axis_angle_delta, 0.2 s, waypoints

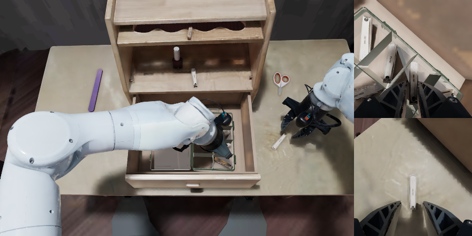R 452 -327 63, -26 23 -94, 67 74 0, 30. L 395 -103 57, 2 -38 -92, -76 -61 23, 15. Camera 150 -9 867, 39 5 -92, 2 -100 -5

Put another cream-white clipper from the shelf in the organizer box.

right position: 0.0 0.0 0.0; gripper: 3.0
left position: 0.0 -0.1 -0.1; rotation: -0.49 -0.07 0.87 0.8; gripper: 1.7
